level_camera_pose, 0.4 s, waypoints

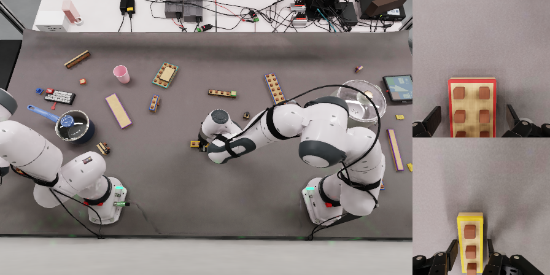R -46 1196 399, -26 96 0, -1 -1 -100, 44. L -948 1197 295, -1 100 1, 98 1 -18, 89. Camera 1214, -1 94 34, 100 1 0
R489799350474596500499499400044 L263799324499600501598501482089

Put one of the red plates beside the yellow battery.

R489799350474596500499499400043 L262801323500600500598500481089
